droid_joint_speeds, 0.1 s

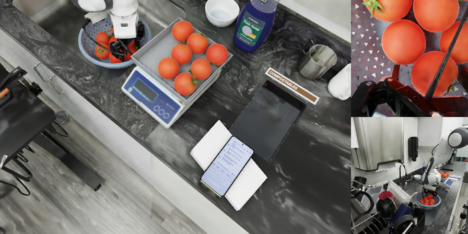R joints -8 53 -14 -109 32 158 42, 526 -239 -93, -1 2 -100, 100 0 -1, 80. Camera 135 -717 672, 35 22 -91, 63 -78 6

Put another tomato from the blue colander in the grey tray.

[0.00, 0.01, 0.00, 0.01, 0.00, 0.00, 0.01, 0.10]
